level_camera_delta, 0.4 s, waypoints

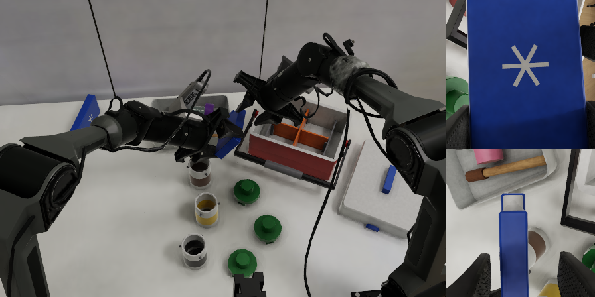R 59 730 624, -50 84 19, 80 54 -28, 41. L 8 753 565, 76 60 25, 60 -80 11, 66. Camera 919, 0 81 59, 100 0 0

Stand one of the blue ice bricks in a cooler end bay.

R485516509502500501499 L500500500500500500460
